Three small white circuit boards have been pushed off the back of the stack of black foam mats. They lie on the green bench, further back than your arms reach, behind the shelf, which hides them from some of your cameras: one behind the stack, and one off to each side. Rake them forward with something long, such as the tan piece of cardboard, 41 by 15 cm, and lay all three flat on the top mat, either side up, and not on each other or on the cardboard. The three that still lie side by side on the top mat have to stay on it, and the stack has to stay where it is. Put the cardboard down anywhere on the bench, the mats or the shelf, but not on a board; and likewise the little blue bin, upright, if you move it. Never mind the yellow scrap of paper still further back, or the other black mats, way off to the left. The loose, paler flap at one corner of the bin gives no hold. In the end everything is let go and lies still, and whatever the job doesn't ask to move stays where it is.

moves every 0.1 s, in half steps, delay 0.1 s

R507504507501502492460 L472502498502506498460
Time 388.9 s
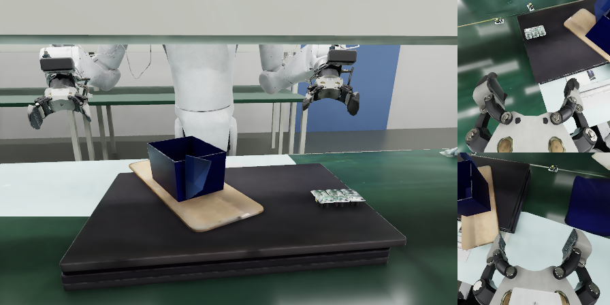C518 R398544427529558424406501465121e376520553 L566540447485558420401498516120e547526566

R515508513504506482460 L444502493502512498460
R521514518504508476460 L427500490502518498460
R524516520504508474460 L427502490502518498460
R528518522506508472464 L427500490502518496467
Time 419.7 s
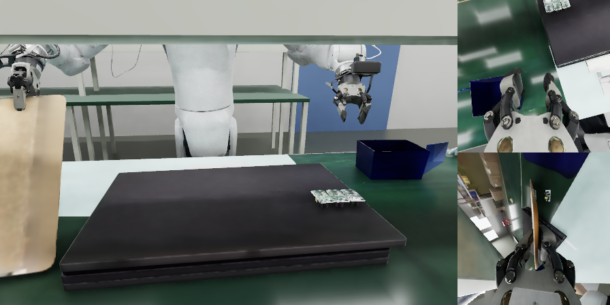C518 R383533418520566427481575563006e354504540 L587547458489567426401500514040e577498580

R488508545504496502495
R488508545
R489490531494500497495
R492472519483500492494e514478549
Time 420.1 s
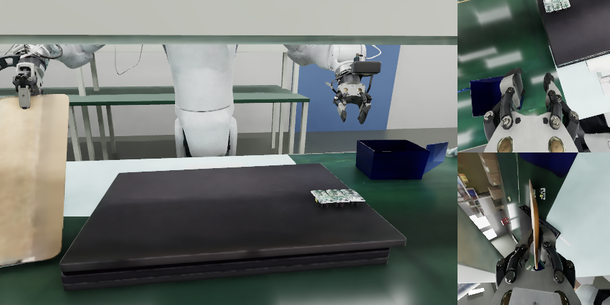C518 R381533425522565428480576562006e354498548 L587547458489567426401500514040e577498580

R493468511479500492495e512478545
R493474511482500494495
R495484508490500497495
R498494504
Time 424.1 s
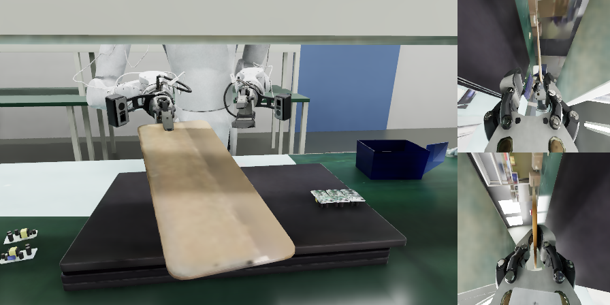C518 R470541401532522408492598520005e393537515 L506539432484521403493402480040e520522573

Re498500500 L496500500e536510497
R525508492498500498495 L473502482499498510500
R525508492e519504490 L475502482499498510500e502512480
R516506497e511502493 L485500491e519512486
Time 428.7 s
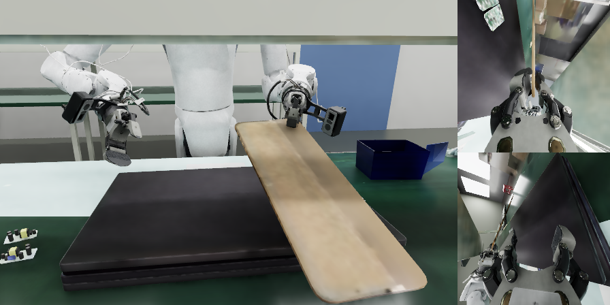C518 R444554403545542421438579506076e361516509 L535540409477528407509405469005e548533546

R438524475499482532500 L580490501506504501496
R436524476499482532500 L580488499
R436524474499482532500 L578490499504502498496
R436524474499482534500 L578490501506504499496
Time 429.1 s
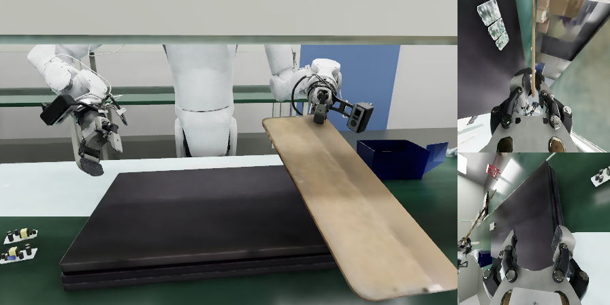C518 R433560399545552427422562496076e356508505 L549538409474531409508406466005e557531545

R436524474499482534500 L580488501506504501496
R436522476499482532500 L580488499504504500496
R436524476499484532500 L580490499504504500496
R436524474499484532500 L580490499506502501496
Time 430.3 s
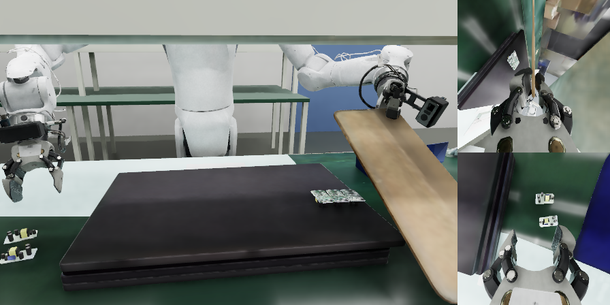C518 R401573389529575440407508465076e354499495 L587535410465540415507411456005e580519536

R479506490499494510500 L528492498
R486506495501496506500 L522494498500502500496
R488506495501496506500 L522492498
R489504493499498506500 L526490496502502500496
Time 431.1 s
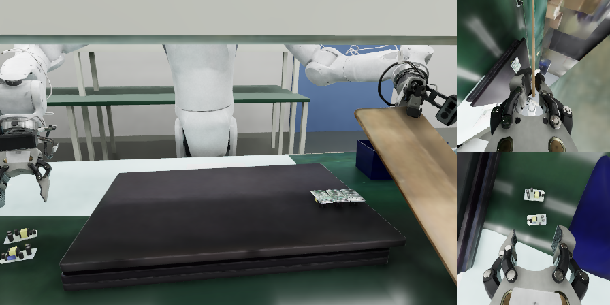C518 R394576386523579443409496458076e355499493 L598534410464542417506412453005e586513532

R494502496500498504500 L514492497
R494504497 L512492497500502500496
L510492499
L504492498
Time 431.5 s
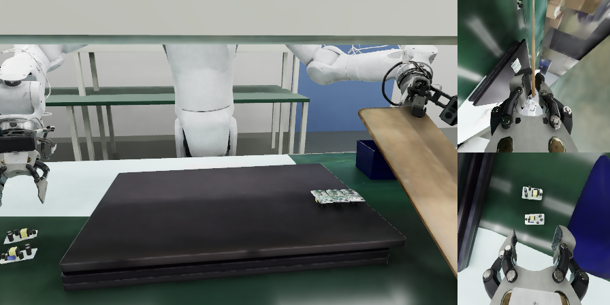C518 R393577386522579443410494457076e355499492 L601534410463542417506412453005e587512531

L502494498
L500494498
L500494498
L500494498
L500494498
L500496500
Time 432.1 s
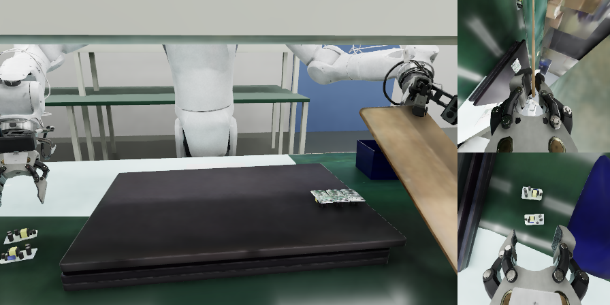C518 R393577386522579443410494457076e356500492 L601534410463542417506412453005e587511531

hold
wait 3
R503514490 L524506500506502503496
R508530481 L548514498510502503496
R510538477 L545532494512500501496
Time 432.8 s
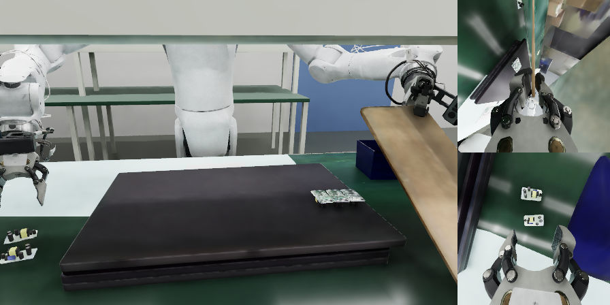C518 R393579385522579443410494457076e357501491 L603534410461543419506413451005e589510530

R510538477 L519552494514500501496
R508536477 L501530516518500502496
R510536479 L497498538518500502496
R505520486500498500460 L495480556518500500496
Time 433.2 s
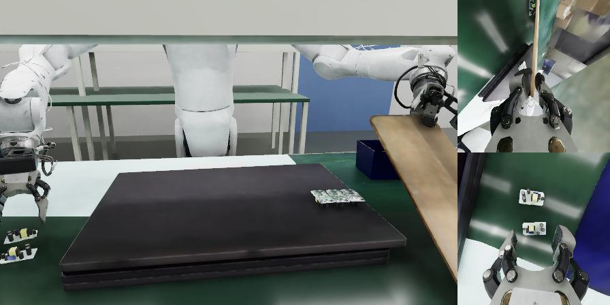C518 R395586380522579443410494457076e362505487 L607539411461551423507418443006e591506527

R500506496500498500460 L495476564516500499496
R496498498500500500460 L494480570512500499496
R498500500500502500460 L494486574510500501496
R498500500500502500460 L494498576508500501496
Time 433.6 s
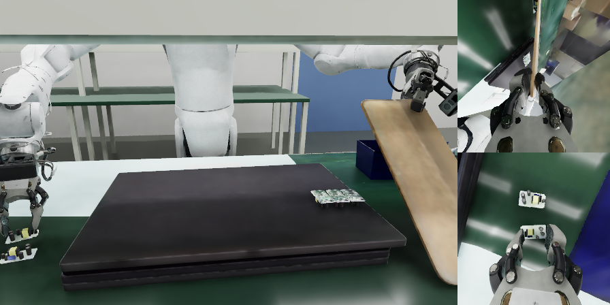C518 R395588379523579443410494456044e364506485 L606533423460557428507424436006e593504537

R500500502500500500460 L495504578
R500500502500500500460 L493510578
L493512578
R498480504 L493510578
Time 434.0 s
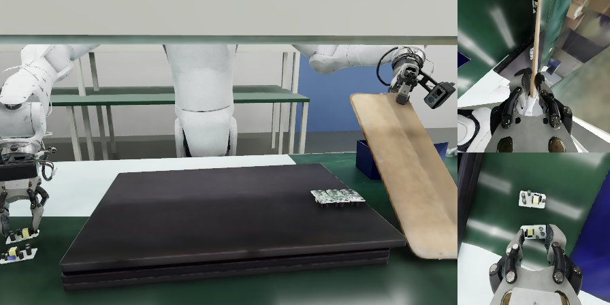C518 R396588379523579443410494456044e364506485 L604532435460558429507425435006e592504548

R497458508 L493510578
R497436508 L493510578
R497428510 L496510576e476486566
R497450506 L498508550e486482545
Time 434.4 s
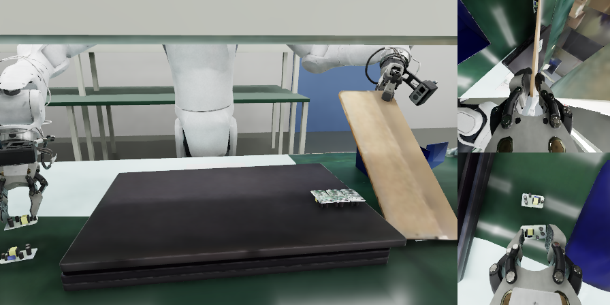C518 R395579381522579443410494457044e360503488 L602532451460558429507425434006e586504562

R498460502 L498510552
R499462506e491494511 L497508564
R498470502e493498509 L498510548
R498488500 L498510542
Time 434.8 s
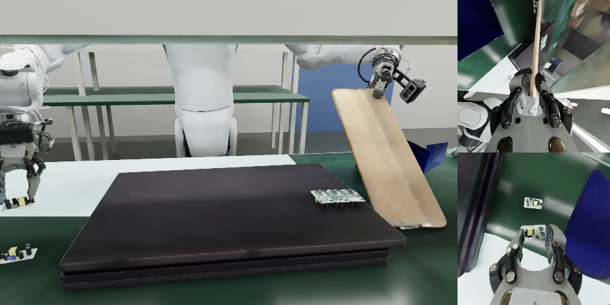C518 R395571382523579443410494456044e357500490 L601532462460558429507425434006e583501571

L498506546
L498508546e483478539
L500496528496498500495e485482531
L502488518490498497496
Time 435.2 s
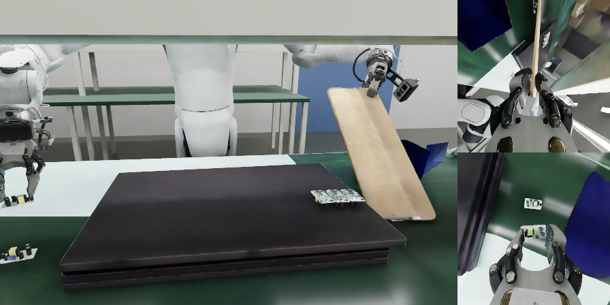C518 R395571382523579443410494456044e357500490 L601532469460558429507424435006e579500576

L503482510488498499496
L501486508492498499496
L500488504492500499496
L500490504492500499496
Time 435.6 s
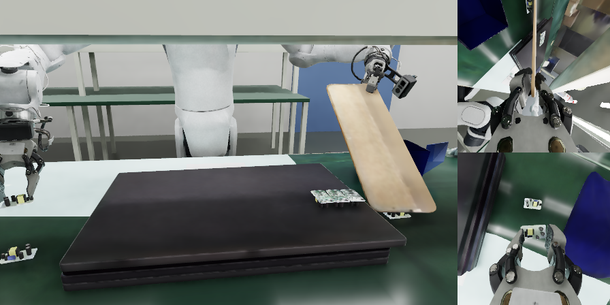C518 R395570382522579443410494456044e357500490 L601529471461553425507420440005e577500579

L502490504492498499496
L502488504492498499496e493494511
L502488502490500499496e495492510
L502494504
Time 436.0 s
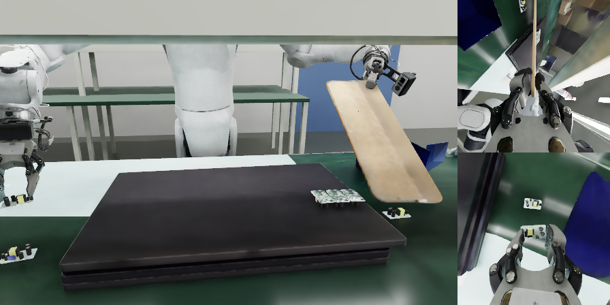C518 R395570382522579443410494456044e357500490 L600526471461548422507417445005e575500580

L504498502
hold
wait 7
R526500506 L472502496490500501496
R549498512 L445504487480502502496
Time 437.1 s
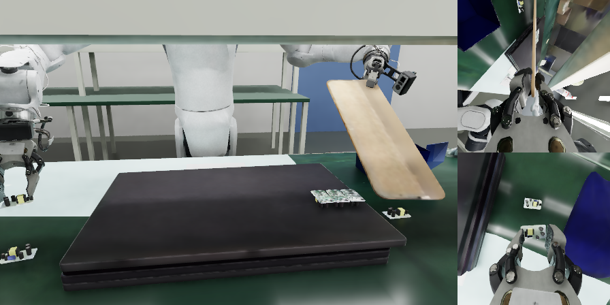C518 R395570382522579443410494457044e357500490 L600526471461547420506415447005e574500581

R571500518 L427506480478504502496
R573502520 L428506478478504502496
R573502520502500498490 L428512478480504500496
R573500520 L430520478482504500496
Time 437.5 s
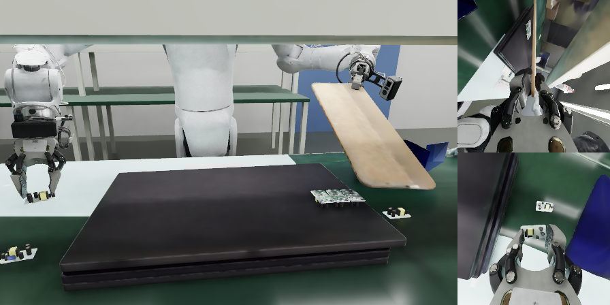C518 R406570385521579442410493458044e358502490 L588527468460534415506409460005e565506583

R575500520 L432522476484504501496
R573500520 L434526476486504501496
R573500520 L432528478488506501496
R573498518500500500490e529530492 L434530478490504501496
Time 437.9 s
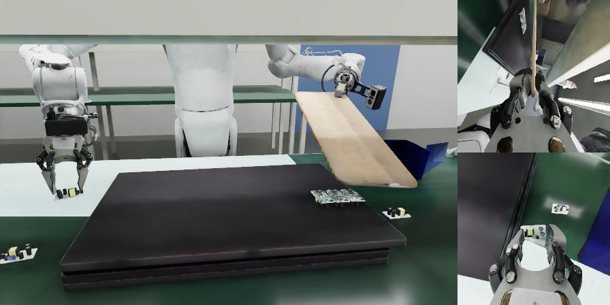C518 R419570388521579443409494458044e362505488 L575533464458526413505405470005e557511583

R573496518e531532493 L436530478490504499496
R577498521 L434530478490504499496
R571498518 L436530478490504499496
R573500520 L436532478490504501496
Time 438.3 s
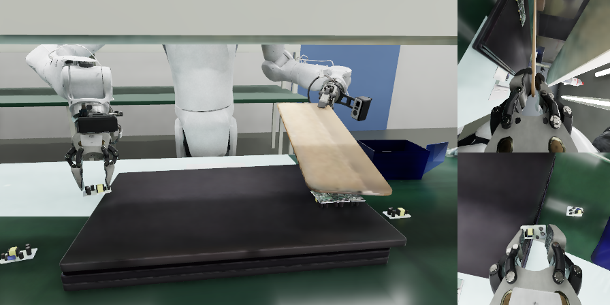C518 R432569392520579442409493459044e367510486 L563539461456520413503403476005e550514582

R571500518 L438534479490504501496e465524483
R571504520500500498490 L438534479492504501496e463524481
R553516517 L438532477490504499496
R537526515 L440532475490502499496
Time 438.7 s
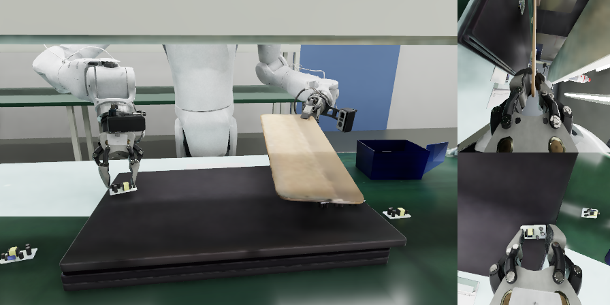C518 R444570395520579442409494460044e372514484 L551547457454515413502402482005e544518579

R515522507500500500526 L438534475492502501496
R508510505500500500526 L438534477492504501496
R504502500500498500523 L438534477490504499496
R504500500500498500506 L440534475492504499496
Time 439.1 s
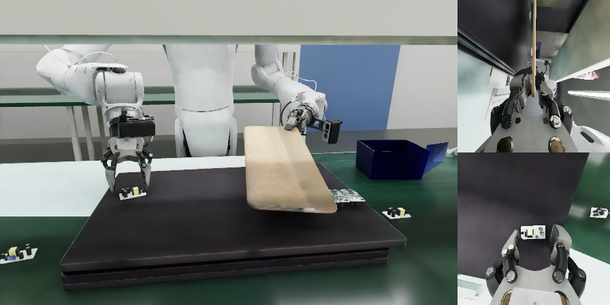C518 R447573397520579442409494460066e375516484 L539554453452510413501401488005e539522575

L448542477494504501496
L456550480
R493476507494500496500 L473556486500500500496
R487452515487500493500 L485554491504500500496
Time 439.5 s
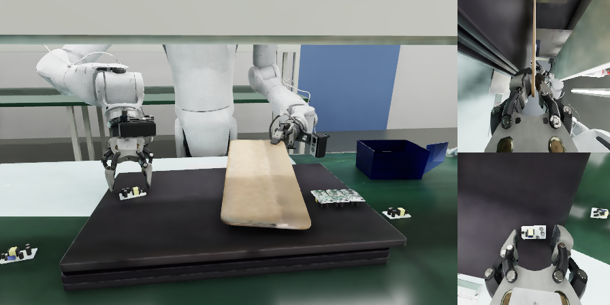C518 R447572397521579442409494459068e374515484 L530564450451508413501400491005e536525570

R476464504490502497508 L496550496
R475490492498502500508e491502513 L496552498506500499496
R471500484502504500505e499504508 L498536500506502499526
R471504482 L498514498502502500525
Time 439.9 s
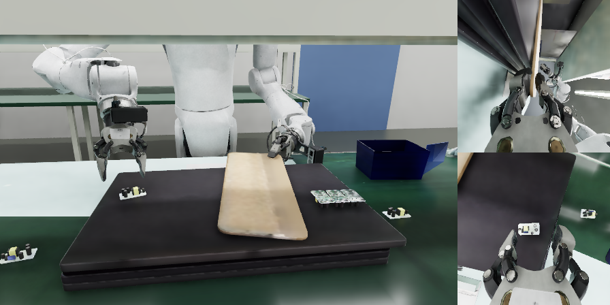C518 R443567397522575438408494460075e370514487 L529573449451510414500401488008e536527567

R475504482502504500500 L512502521500500500519
R471502482 L526498544
R472500480502504500500 L537504563
R470500477502506502500 L539502564
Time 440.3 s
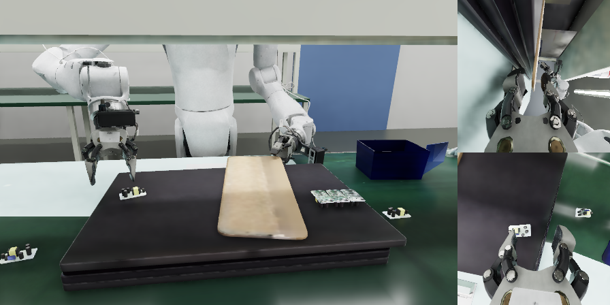C518 R438568393520576439407494463076e370514487 L532574455451510414501401488030e537525570

R472500478 L546492550503504488500
R474500480500504500500 L553480537504506478500
R472500480 L559464515505506468500
R470500479502504500500 L556458501507508464500
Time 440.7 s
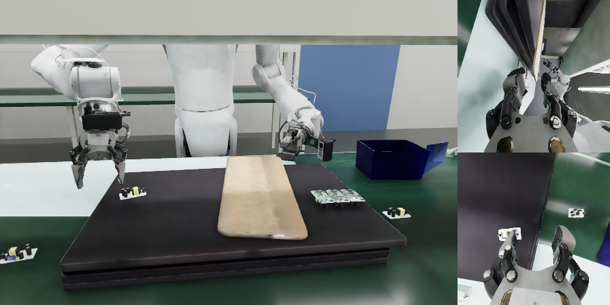C518 R434568390518577439406494465076e369513487 L540572463450515415494401486030e541521576

R470500479 L557450491505508462500
R472500480502504502500 L559450491505508460500e535484511
R472502480502506502500 L558462481505508460500
R474500480 L557472469506508458500
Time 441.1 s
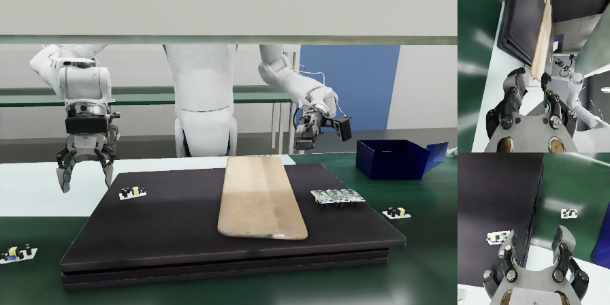C518 R428569386516578439406494468076e369512486 L553564463453535419465408481030e549517579

R476502480 L550488452505508460540
R474502480500504500500 L545498442503510462540
R471502482 L542506435503510464534
R473502482502504500500 L540510435505508466515
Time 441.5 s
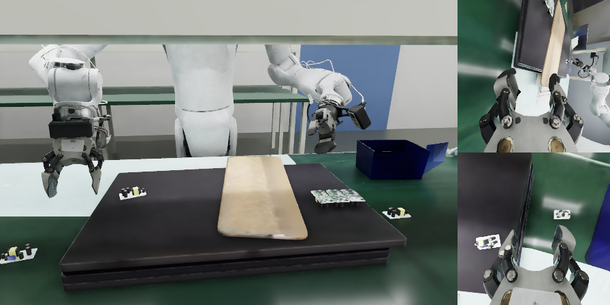C518 R423569382514578439405494470076e369512485 L563564454460551424440422480066e558518573

R473504482 L538510435505508468506
R474504480 L538512435505508466500
R475506482 L540512433505508466500
R473506482500502500500 L538512433505508466500
